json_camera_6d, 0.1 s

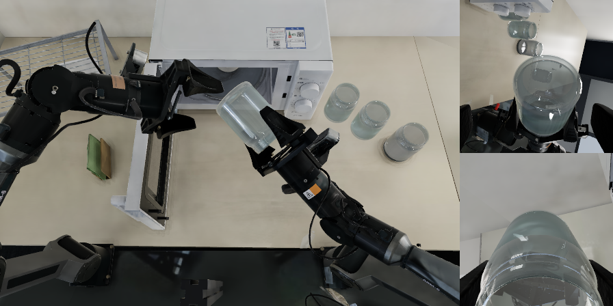R 49 -49 563, -67 -74 4, -38 39 84, 74. L -49 -81 541, 83 2 55, 49 -48 -73, 99. Camera 866, -2 -38 -93
{"right": {"position": [0.049, -0.049, 0.563], "rotation": [0.642, -0.547, 0.537, -0.375, 0.386, 0.843], "gripper": 0.074}, "left": {"position": [-0.049, -0.081, 0.541], "rotation": [-0.247, -0.880, 0.406, 0.493, -0.475, -0.729], "gripper": 0.099}}

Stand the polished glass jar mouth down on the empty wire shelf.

{"right": {"position": [0.049, -0.048, 0.563], "rotation": [0.642, -0.547, 0.537, -0.375, 0.387, 0.843], "gripper": 0.033}, "left": {"position": [-0.040, -0.083, 0.532], "rotation": [-0.228, -0.881, 0.414, 0.468, -0.473, -0.747], "gripper": 0.099}}
